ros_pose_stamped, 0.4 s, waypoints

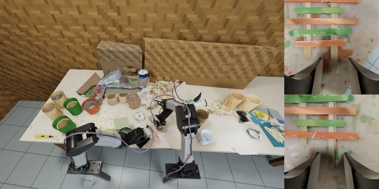R 298 -158 19, -37 55 -75, 84 54 -2, 38. L 186 -66 20, 39 -63 -67, -85 -52 0, 41. Camera -126 -51 903, 65 1 -76, 3 -100 1
right_pose: {position: {x: 0.2978, y: -0.1580, z: 0.0187}, orientation: {x: -0.450, y: -0.818, z: -0.165, w: 0.316}}
right_gripper: {position: 0.0383}
left_pose: {position: {x: 0.1857, y: -0.0656, z: 0.0203}, orientation: {x: 0.796, y: -0.447, z: 0.357, w: 0.197}}
left_gripper: {position: 0.0410}

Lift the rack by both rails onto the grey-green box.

right_pose: {position: {x: 0.2992, y: -0.1583, z: 0.0138}, orientation: {x: -0.450, y: -0.820, z: -0.168, w: 0.311}}
right_gripper: {position: 0.0381}
left_pose: {position: {x: 0.1842, y: -0.0619, z: 0.0139}, orientation: {x: 0.802, y: -0.447, z: 0.349, w: 0.190}}
